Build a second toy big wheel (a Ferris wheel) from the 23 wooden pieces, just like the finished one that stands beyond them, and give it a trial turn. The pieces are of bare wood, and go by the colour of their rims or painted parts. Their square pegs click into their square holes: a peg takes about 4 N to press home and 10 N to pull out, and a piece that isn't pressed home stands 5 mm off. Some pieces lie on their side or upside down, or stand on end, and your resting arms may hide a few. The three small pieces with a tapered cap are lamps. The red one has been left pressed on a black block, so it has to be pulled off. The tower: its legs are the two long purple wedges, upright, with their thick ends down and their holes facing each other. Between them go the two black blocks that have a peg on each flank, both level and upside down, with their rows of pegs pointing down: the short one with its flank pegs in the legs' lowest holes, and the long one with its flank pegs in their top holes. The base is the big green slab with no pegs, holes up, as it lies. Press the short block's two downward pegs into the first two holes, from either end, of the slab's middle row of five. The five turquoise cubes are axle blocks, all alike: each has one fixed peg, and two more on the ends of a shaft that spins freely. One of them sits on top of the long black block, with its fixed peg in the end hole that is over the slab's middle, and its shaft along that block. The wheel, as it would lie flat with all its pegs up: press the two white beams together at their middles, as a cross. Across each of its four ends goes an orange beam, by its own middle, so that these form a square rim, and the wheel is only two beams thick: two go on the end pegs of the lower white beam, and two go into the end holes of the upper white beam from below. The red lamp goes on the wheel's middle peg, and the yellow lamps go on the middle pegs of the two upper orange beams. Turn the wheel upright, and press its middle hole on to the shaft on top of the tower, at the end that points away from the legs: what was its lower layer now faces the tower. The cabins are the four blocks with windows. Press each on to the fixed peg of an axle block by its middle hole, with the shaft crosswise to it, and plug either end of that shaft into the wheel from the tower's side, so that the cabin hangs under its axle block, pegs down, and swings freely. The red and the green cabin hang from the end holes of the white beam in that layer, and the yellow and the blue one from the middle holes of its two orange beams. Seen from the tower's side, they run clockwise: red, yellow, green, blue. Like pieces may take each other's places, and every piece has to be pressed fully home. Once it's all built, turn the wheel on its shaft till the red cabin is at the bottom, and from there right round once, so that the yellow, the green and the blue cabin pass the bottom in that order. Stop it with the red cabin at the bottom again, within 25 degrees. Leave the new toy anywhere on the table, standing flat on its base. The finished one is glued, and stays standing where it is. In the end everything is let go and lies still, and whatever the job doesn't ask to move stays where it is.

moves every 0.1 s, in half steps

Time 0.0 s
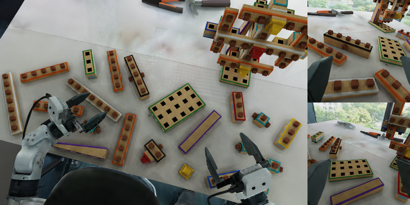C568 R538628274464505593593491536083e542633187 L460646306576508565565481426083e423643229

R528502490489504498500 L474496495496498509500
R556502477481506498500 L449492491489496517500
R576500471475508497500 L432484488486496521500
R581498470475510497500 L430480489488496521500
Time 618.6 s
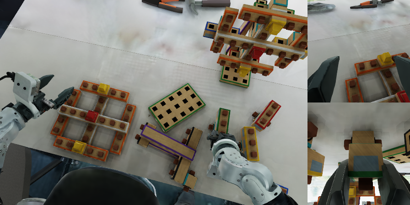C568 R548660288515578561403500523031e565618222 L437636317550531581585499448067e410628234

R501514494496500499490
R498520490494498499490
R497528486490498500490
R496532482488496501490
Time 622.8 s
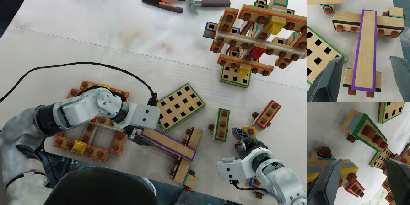C568 R555650281485574565462435566055e566612206 L502644282568570479470500405057e430617275

R510486506505516523500 L539522483498524511500
R510484506506518527500 L514514499501508506500
R510482506507522531500 L499504506
R514480507506526538500 L503496505
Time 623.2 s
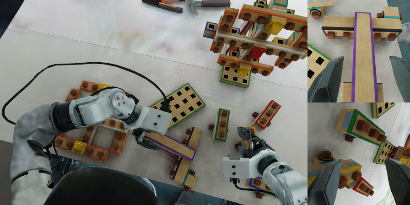C568 R557650281480570569484428568055e565614204 L506647280563572471460497408057e436618278

R514478509506526538500 L503494505
R516480507507526539500 L503496505
R515482505507528539500 L503496503
R515482505507528539500 L503496503
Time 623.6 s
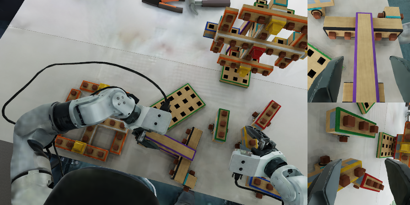C568 R559648282477563574512426567055e563617202 L507647280563572471460498408057e436617278

R513480505505526540500
R515480505505526540500
R515480505504526538500
R515482505506528538500
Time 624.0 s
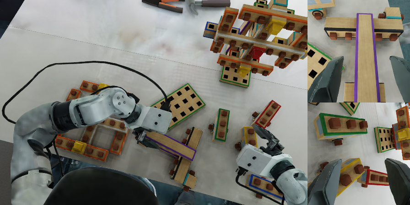C568 R561647282475557578535430562055e562620201 L507647280563572472460499408057e436617278

R515482505506528538500
R515480505507526539500
R513478505507526539500
R515480505507526539500
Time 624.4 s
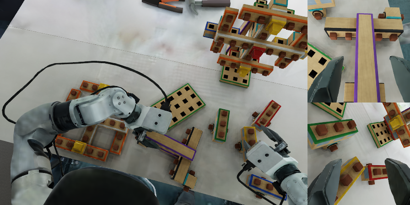C568 R564645282477549584563442552055e560623200 L507647280563572472460499408057e436617278

R515480503504526538500
R513480503506526538500
R513480503506526538500
R513482503506526538500
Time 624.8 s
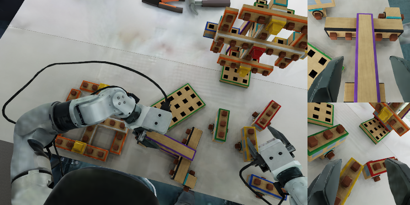C568 R566643283480543588580455540055e559625199 L507647280563572472460499408057e436617278

R513482503504526538500
R513482503505526540500
R513480505507524539500
R513480503506524538500
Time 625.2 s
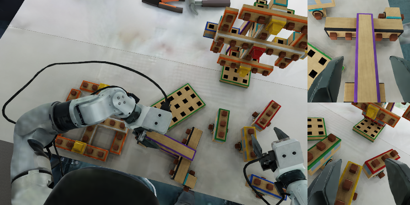C568 R569642283486537592595477523055e557628199 L507647280563572472460499408057e436617278

R511480504506524538500
R511482502504524538500
R511482504504524538500
R507486503503516524500
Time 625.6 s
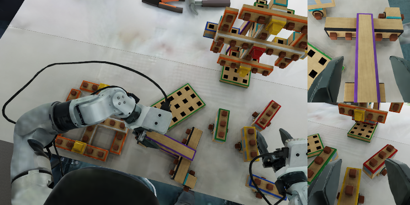C568 R571640283493532594600498508055e555630200 L507647280563572472460499408057e436617278

R500490502502506510500
R496492501
R496492501
R496492501
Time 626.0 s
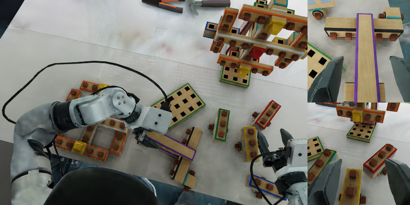C568 R571639283494532595600501506055e555631200 L507647280563572472460499408057e436617278

R496494501
R496496501
hold
hold
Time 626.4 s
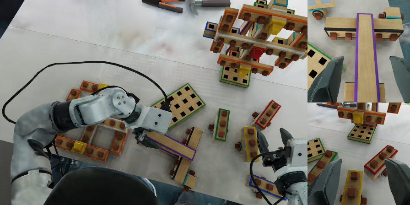C568 R571639283493531595600501507055e555631200 L507647280563572472460499408057e436617278

hold
hold
L513516493
L522528489
L524536487
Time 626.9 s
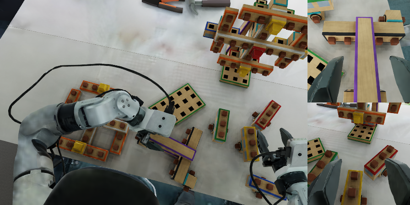C568 R571639283493531595600501507055e555631200 L510649279563572471459499409057e438619279

L516534490
L512528491
L511524493
L509520494
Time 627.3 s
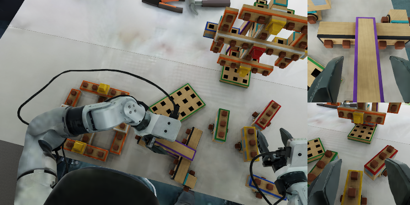C568 R571639283493531595600501507055e555631200 L513653278563572472460499408057e441622278

L509518494
L509518494
L508518492
L507516492
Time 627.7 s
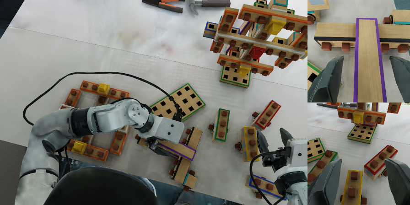C568 R571639283493531595600501507055e555631200 L514655277563572472460499408057e442623278

L503512495
L501508496
L499506496500500502460
L499504496498502502460
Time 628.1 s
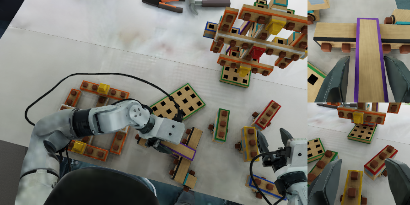C568 R571639283493531595600501507055e555631200 L515656277563572472461499408042e443623278

L499504494498502502460
L499504496500500500470
L499504496500500500470
L499504496500500500470
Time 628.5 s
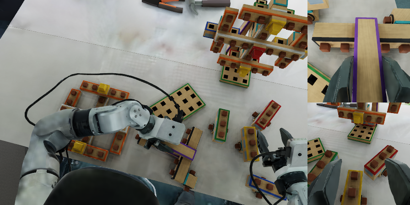C568 R571639283493531595600501507055e555631200 L515656277563573472460499408031e443623278

L497504497
L499502496
L500502498
L500502498
L500502498
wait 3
L498476502496498499490
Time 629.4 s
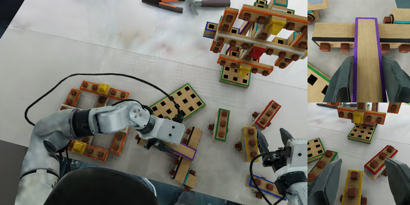C568 R571639283493531595600501507055e555631200 L515656277563573472461499408031e443623278

L499450504491498496490
L501438512480494486490
L505434521476490473490
R485480505511492495512 L506442529470486468490
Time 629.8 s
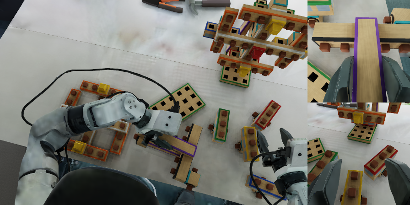C568 R570638284493531595600500507057e555631200 L514649278569565467465489407031e441623278

R468460511524482489512 L506442529470486468490
R454446516533476482507 L506438529470488466490
R453444519533476480500 L505438530470488466490
R451444519533474480500 L503438532470486466490
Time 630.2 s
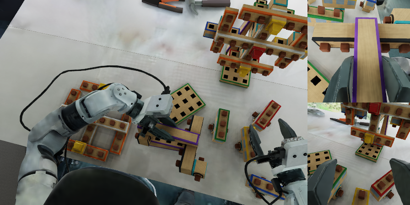C568 R564630286483515597598490519066e554633201 L514643283581545463471475408031e439626276

R451448517533474480500 L503438530470486468490
R450454515533474482500 L504436526470488466490
R452462517533474482500 L504436526470488466490
R452472517533474482500 L504436526470488466490
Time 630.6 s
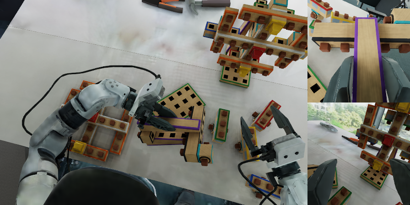C568 R555621290468497595592475530067e553635205 L514636288590524464475460412031e439628274

R452480515533476480500 L502436528470488466490
R450490515531476481500 L500436527470488466490
R450496515531474481500 L500436527470488466490
R448506516531474481500 L500434527470488466490
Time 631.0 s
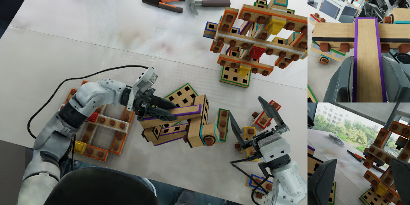C568 R548618293454483587583458536067e551639212 L514630293595502470475447419031e440631273

R448514516533474480500 L498436527468486466490
R450518513529474481500 L497440525470488468490
R456518512525478482500 L497444521475490471490
R461518509519482485500 L498448519482492475490
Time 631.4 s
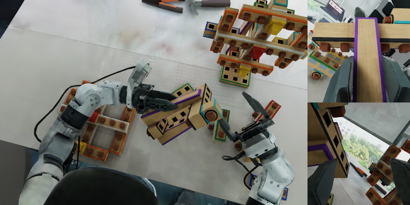C568 R541620295441474576574444538067e548642220 L514624297596484479474436428031e442634272

R473512506512488491500 L496460511492496481490
R474510504511488493500 L498462509494496483490
R474506504511488493500 L497464507492496483490
R473506506511488493500 L497462507492496483490
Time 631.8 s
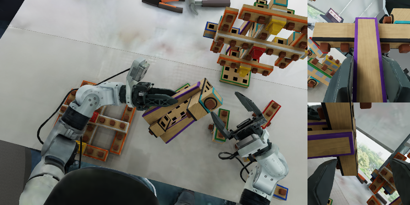C568 R538622296436471571569439538067e546642225 L514621299596477484472433431031e442635271

R475506506511488493500 L497462507492498483490
R473506506511488493500 L497462507492498483490
R475506506511488493500 L497464507492498483490
R480504504507492496500 L497470503497498488490
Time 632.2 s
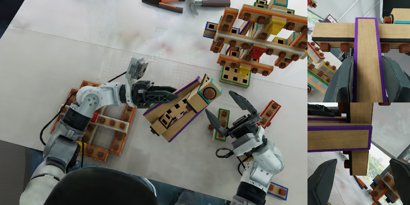C568 R535623297431470566565434537067e545642228 L514619301595471488471430435031e443636270

R486500501504494499500 L498474500502500489490
R488498501 L497476497504502491490
R488498501 L497476497504502491490
R488498501 L497476497505502493490
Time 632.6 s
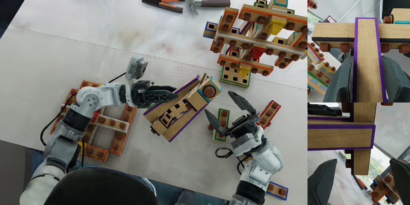C568 R535623297431470566565434537067e545642229 L513619301595470489471429436031e443636270

R488498501 L497476497505502493490
R490496502 L499478496505502493490
R494498501 L498484498
L498492500
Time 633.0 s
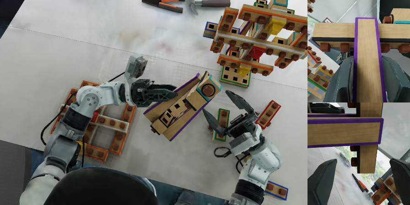C568 R534623297430469564564433538067e545642229 L513617301594467488468431435031e443636270

L500496500
hold
hold
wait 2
R487492513
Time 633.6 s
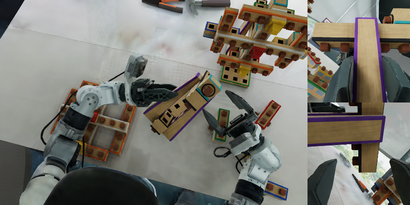C568 R534623297430469564564434538067e545642230 L513616300594467488468432434031e444636271

R475488524
R470488529
R475492524
R480494519499500496500
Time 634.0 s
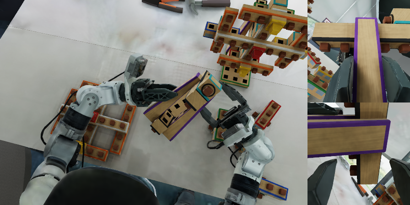C568 R529620301430468564565434538067e544642233 L513616301594467488468432434031e444636271

R481496516
R483496514
R484496512
R486496511
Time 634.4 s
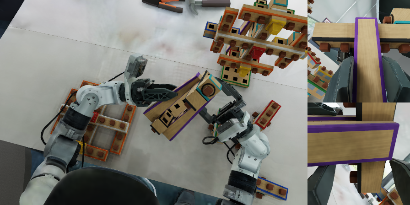C568 R527620304430469564564433538067e543642234 L513616301594467488468432434031e444636271

R486496511
R488496511
R493498506
R497498503
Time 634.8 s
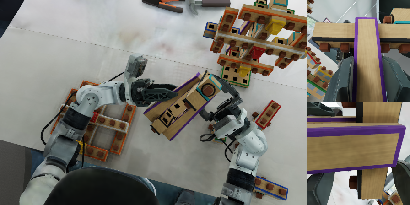C568 R525619305430469564564433538067e542642235 L513616301594467488468432434031e444636271

R498500502500502498460
R498500502500502498460
R498500500500500498460
R496502499500500498460
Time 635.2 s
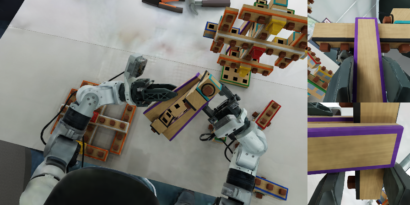C568 R525619305430469564564433537043e542642235 L513616301594467488468432434031e443636271

R496502499500500498460
R498502500500500498460
hold
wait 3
L500500500500500500525
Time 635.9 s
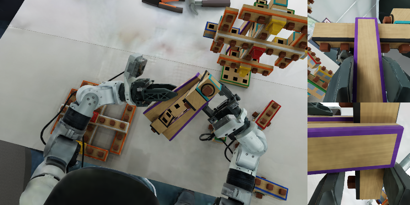C568 R525619305430470565564433538043e542642235 L513616301594467488468432434033e443636271

L500500500500500500525
L500500498500500500520
R508486500503502505490 L500504498
R506488501503502505490 L500504498
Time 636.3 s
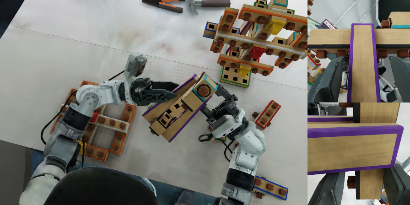C568 R524620305429471564562432539043e542642235 L513615301593467488467433434055e444636271

R506492499 L500506498
R504494499 L500506500
hold
hold
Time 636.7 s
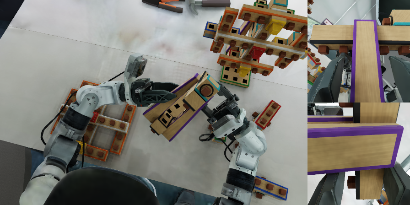C568 R525619305430470564564433538043e542642235 L513616301594467488467432434055e443636270

L484508502
L470512505
L472510504
L477508505
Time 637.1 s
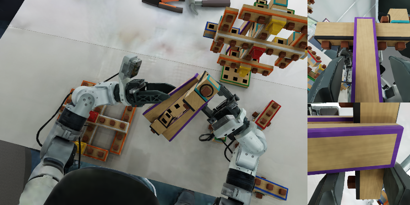C568 R525619305429470564563433538043e542642235 L510617301593466488467432434055e441636270

L477510505
L475510506
L477508505
L481508506
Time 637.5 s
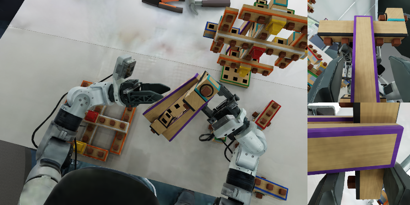C568 R525619305430470564563433538043e542642235 L506618301593466487467432434055e439636269

L481508506
L481510506
L481508506
L487506505
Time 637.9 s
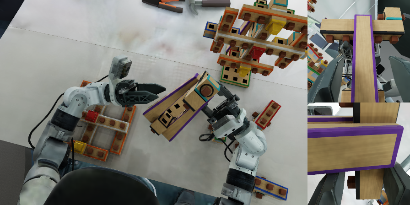C568 R525619305430470564563433538043e542642235 L503619301593466487467432435055e438635269

L493504504
L497504503
L497502505
L497502505
L497502505
L497500503
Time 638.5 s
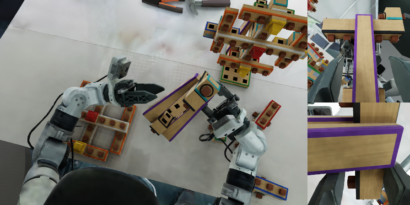C568 R525619305430470564563433538043e542642235 L503620302594467488467432435055e437635269

hold
hold
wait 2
R512494489
R522488479
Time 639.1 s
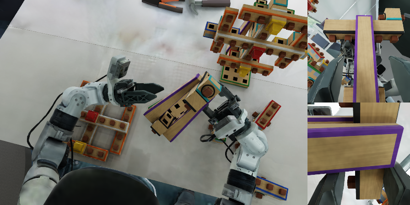C568 R526619305430470564564433538043e543642234 L503619302594467488467432434055e437635269

R525484476
R520486479
R519488484
R515492486
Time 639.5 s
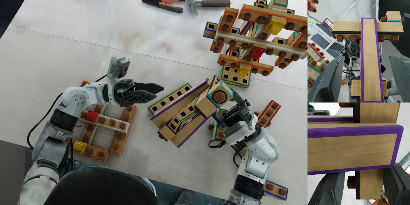C568 R530617301430470564564433538043e545641231 L503619302594467488468432434055e437635269

R513492487
R512494489
R512494489
R512494489
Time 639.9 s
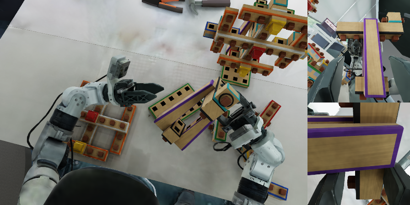C568 R532615299430469564564433538043e547641230 L503619302594467488468432434055e437635269

R508496492
R505498497
hold
hold
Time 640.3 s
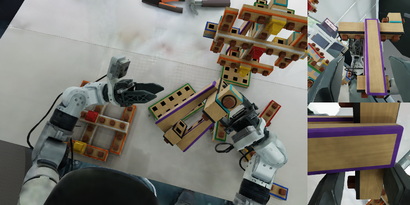C568 R533615298430469564564433538043e547641229 L503619302594467488468432434055e437635269

hold
L501514504509496512528
L502528508519492522528
L502538510525490529515
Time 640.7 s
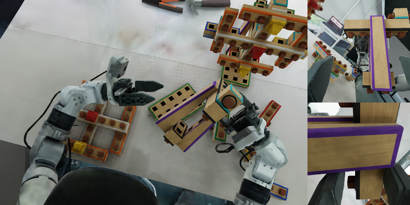C568 R533615298430470564564433538043e547641229 L502622303596475489475434429081e436634269

L506542509527490531500
L505542511527490531500
L505542511527490531500
L505542511527490531500
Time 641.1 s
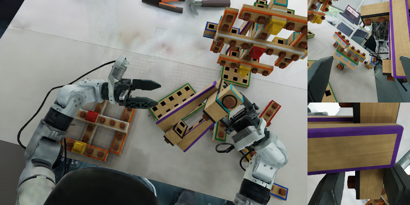C568 R533615298430470564564433538043e547641229 L503629305600495493491443418082e434633269

L504540509527490531500
L503542512528488533500
L503542512527488531500
L501544512527488531500
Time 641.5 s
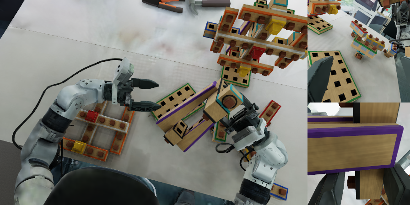C568 R533615298430470564564433538043e547641229 L503635307599514500506458410082e432632269

L501544512527488531500
L499544513528488533500
L499542513527490531500
L499544513527490531500
